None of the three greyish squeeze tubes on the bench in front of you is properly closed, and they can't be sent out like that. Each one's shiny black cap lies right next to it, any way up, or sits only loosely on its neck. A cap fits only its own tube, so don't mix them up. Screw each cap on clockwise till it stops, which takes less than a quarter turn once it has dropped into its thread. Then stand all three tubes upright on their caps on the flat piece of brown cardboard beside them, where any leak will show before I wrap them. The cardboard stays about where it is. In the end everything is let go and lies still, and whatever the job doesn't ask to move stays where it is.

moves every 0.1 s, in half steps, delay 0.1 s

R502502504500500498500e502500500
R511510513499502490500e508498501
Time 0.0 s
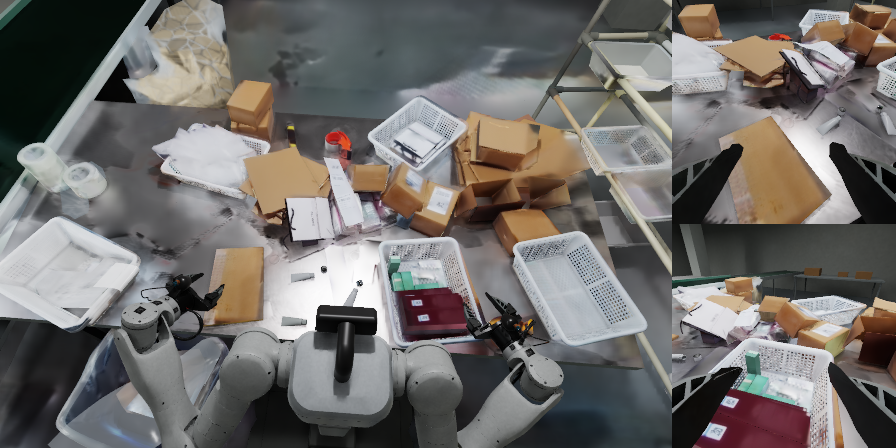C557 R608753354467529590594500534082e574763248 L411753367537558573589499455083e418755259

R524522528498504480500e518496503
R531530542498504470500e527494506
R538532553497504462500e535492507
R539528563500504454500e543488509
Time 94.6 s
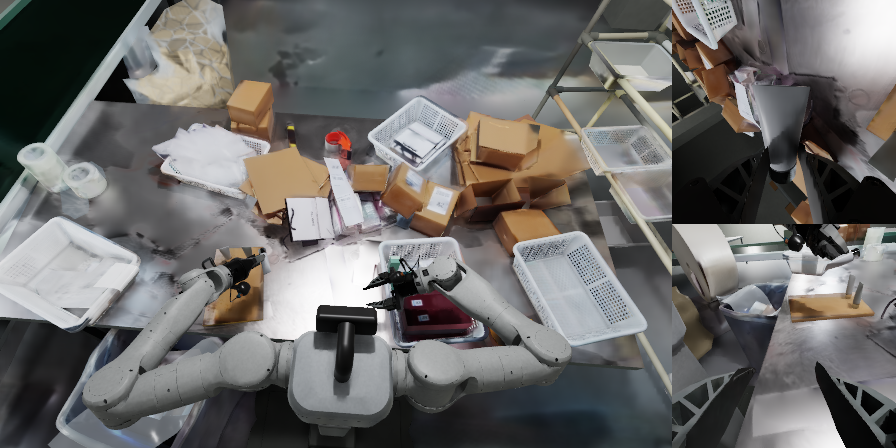C557 R528774361413548490494510599059e625717304 L435772396548547574440579488027e390714275

L349520467487416439490e560558391
L370534454491420433490e571566400
L391550444493422430490e580572414
L421564440492428426490e587574427
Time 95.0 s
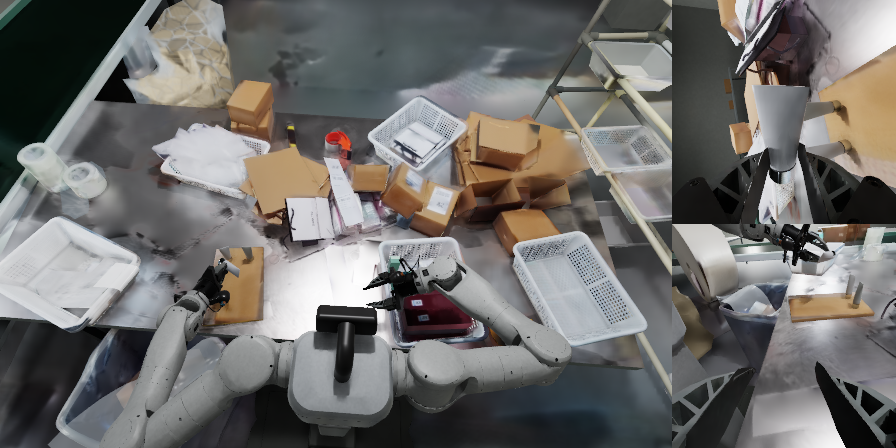C557 R528774361413548490494510599059e625717304 L410777389522539589491592462027e401724256

L453572441494436422490e592576443
L482578445496442422490e597574454
L509576455500448422490e598570468
L532572467502456424490e597566479
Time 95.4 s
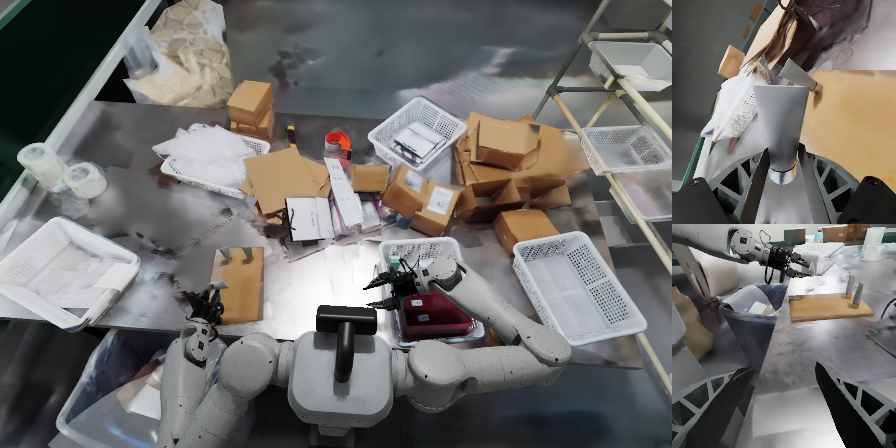C557 R528774361413548490494510599059e625717304 L401793377501537593558576469027e419739245

L548566478502462428490e593560489
L561556489505468431490e588552497
L568544499507474437490e581544504
L567534507506478445490e571536507
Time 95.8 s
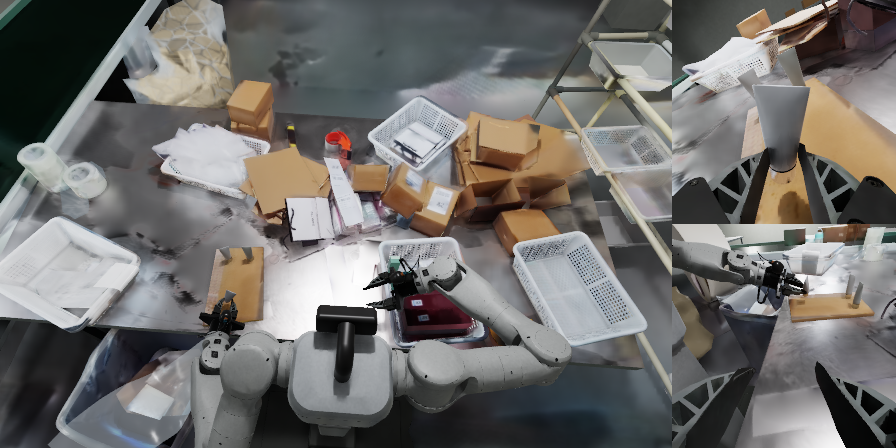C557 R528774361413548490494510599059e625717304 L411806373495536593593536491027e437750242

L561524511506484453490e559530510
L553514512507488461490e549522510
L539508511506492471490e535516507
L527504508503496484490e520508504
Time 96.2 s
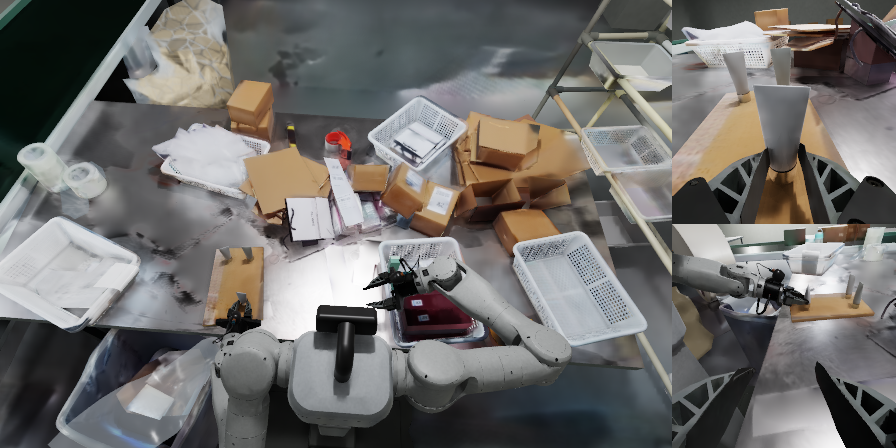C557 R528774361413548490494510599059e625717304 L422810374496534594600505502027e449755244

L512502505e508504501
L504498504
L502496502
L502496502
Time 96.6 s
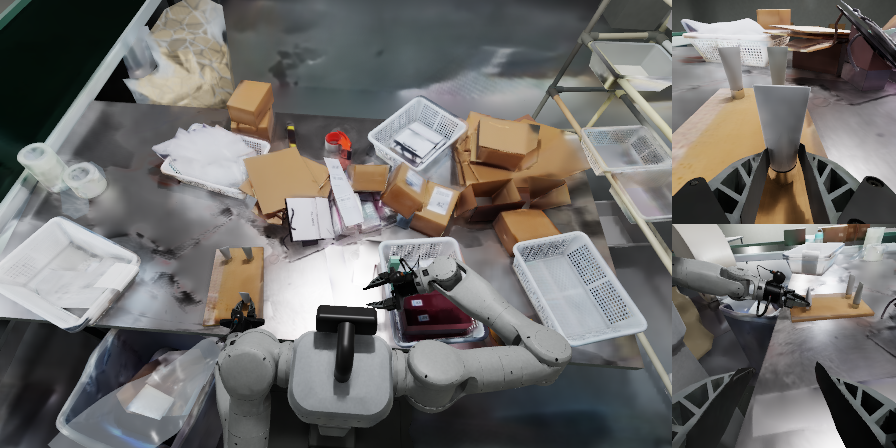C557 R528774361413548490494510599059e625717304 L424811375497534594600500504027e451756244

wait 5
L500502500
L500504500
L500506500
L500508500
L500508500
L500506500
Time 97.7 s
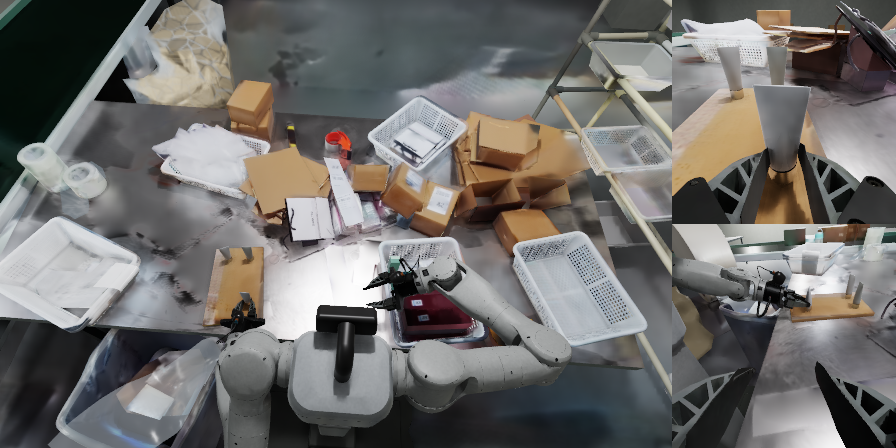C557 R528774361413548490494510599059e625717304 L425812375497533594600500504027e451756245

L500506500
L498508500
L498508500
L500506500
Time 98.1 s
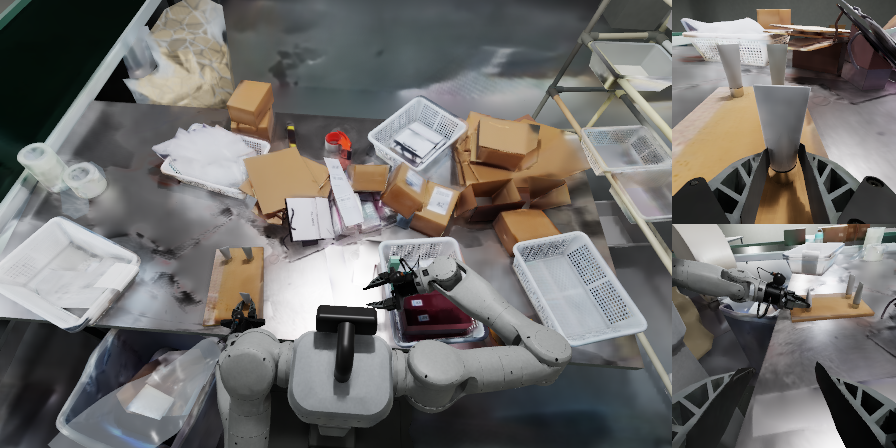C557 R528774361413548490494510599059e625717304 L425813375496533594600499504027e451757245

L500506500
L500508500
L500508500
L500508500
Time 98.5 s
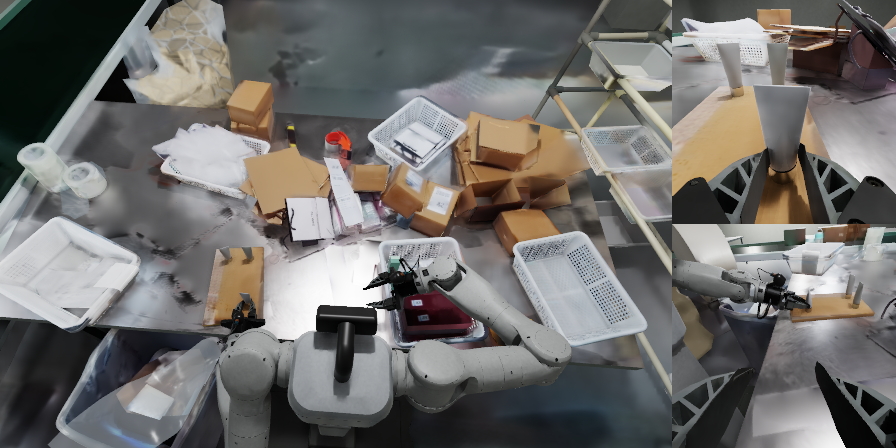C557 R528774361413548490494510599059e625717304 L424813375496533594600500504027e451757245

L500500500
hold
hold
hold
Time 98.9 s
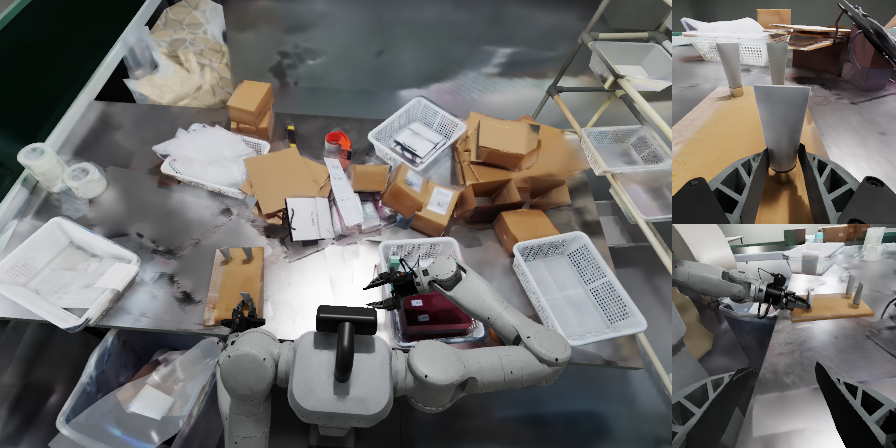C557 R528774361413548490494511599059e625717304 L425813375496533594600499504027e451757245

L500502498502500500529
L500500498502500500529
L500502496498500500523
L500500496500500500505
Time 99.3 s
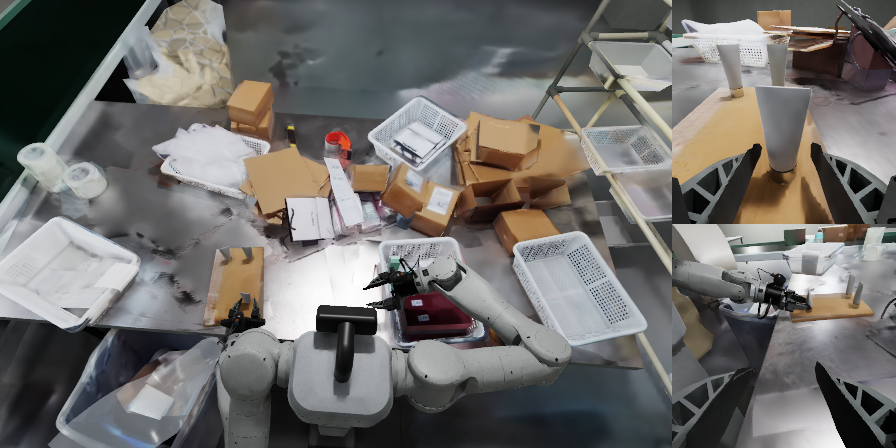C557 R528774361413548490494511599059e625717304 L425813375496533594600500504052e451757245

L499490490
L500486480
L501466464
L500450452
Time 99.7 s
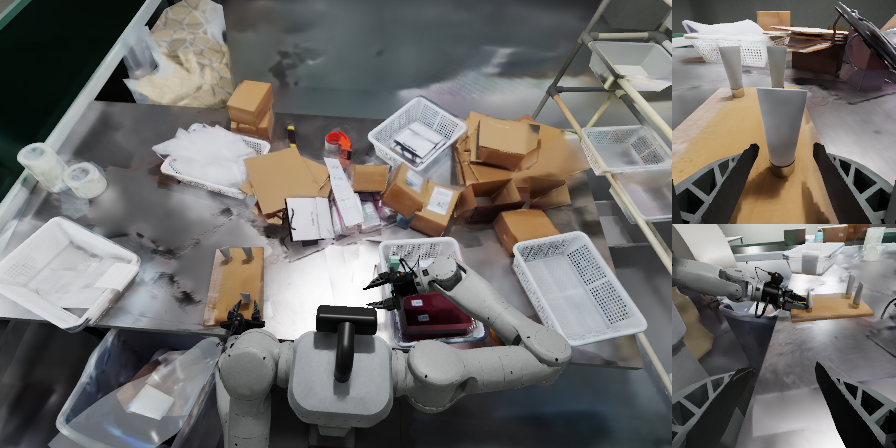C557 R528774361413548490494511599059e625717304 L425811372497533594600500504054e452754243

L498426452
L499410458
L500402470
L498402480
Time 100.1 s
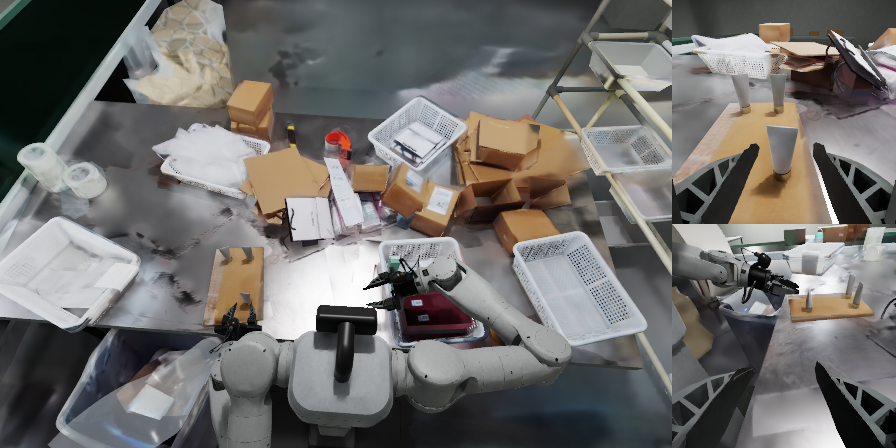C557 R528774361413548490494511599059e625717304 L425792363497533594600499504054e455741234

L499424490
L500450494
L498478496
L498492498
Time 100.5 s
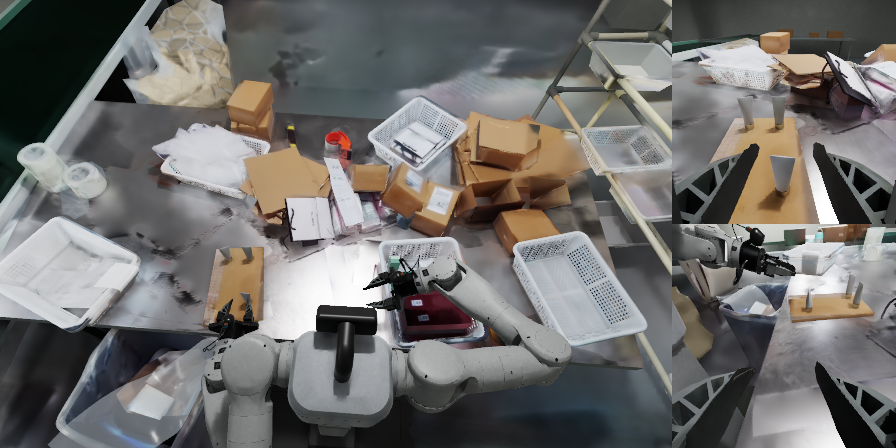C557 R528774361413548490494511599059e625717304 L425781362497533594600499504054e457734231

hold
hold
hold
hold
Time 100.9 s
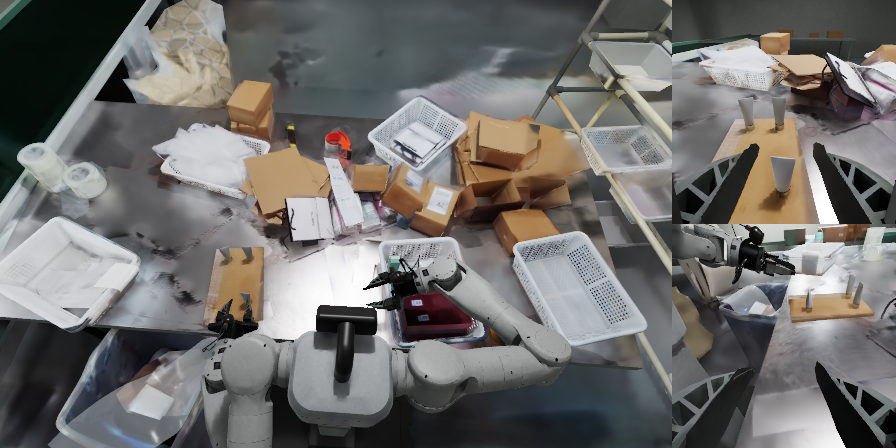C557 R528774361413548490494511599059e625717304 L425781362497533594600500504054e457734230

hold
hold
hold
hold
